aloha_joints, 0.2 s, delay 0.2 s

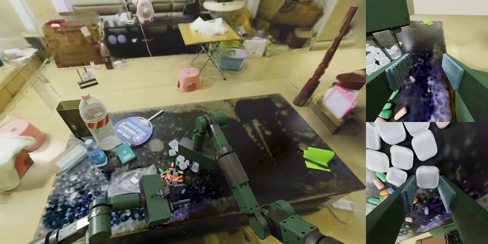R joints 131 -109 -104 -65 -2 109 50, 535 -53 44, -2 2 -100, -47 -88 -1, 34. L joints -85 -70 153 -121 -13 37 9, 394 1 105, 30 -86 -42, -95 -33 0, 53. Torso joints 427. Base. Camera 139 -1 757, 69 0 -72, 0 -100 0
[-1.484, -1.228, 2.664, -2.120, -0.228, 0.645, 0.164, 0.62, 2.292, -1.897, -1.823, -1.126, -0.043, 1.911, 0.881, 0.40, 0.427, 0.000, 0.000, 0.000]

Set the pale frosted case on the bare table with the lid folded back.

[-1.463, -1.250, 2.631, -2.126, -0.256, 0.670, 0.223, 0.60, 2.224, -1.861, -1.766, -1.271, 0.048, 2.008, 1.071, 0.32, 0.427, 0.000, 0.000, 0.000]
